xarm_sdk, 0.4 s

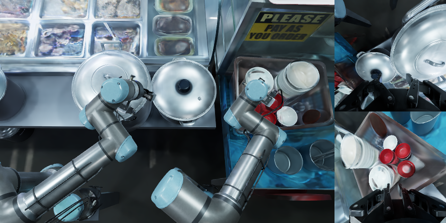R 502 -538 256, 33 -29 -90, -69 58 -44, 30. L 476 -36 362, 38 -21 -90, 50 87 1, 77. Camera 81 -122 1308, 30 -1 -95, -2 -100 1
right.set_servo_cartesian([502.0, -538.1, 256.5, -153.9, -0.2, -130.2])
right.set_gripper_position(287)
left.set_servo_cartesian([475.5, -36.4, 361.7, 179.4, 25.9, 149.9])
left.set_gripper_position(750)

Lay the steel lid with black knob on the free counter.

right.set_servo_cartesian([503.3, -539.9, 252.6, -153.9, -0.3, -130.2])
right.set_gripper_position(286)
left.set_servo_cartesian([522.8, -181.7, 310.5, 180.0, 25.2, 139.8])
left.set_gripper_position(753)
